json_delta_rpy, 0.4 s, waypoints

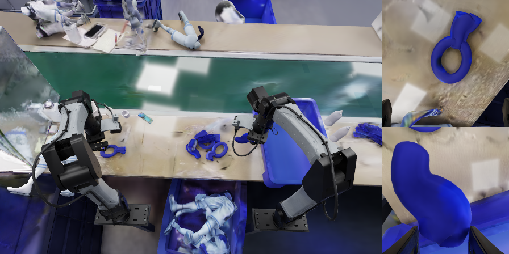R 288 -202 160, 4 -1 -100, 95 -32 4, 44. L 280 430 114, 0 1 -100, -91 -40 -1, 97. Camera -107 48 922, 50 1 -87, 3 -100 1

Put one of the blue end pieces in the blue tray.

{"right": {"position": {"x": -31.1, "y": -155.7, "z": -18.8}, "rotation": {"roll": 5.8, "pitch": -0.4, "yaw": -2.9}, "grip": 0.00}, "left": {"position": {"x": 0.1, "y": 0.1, "z": 0.1}}}
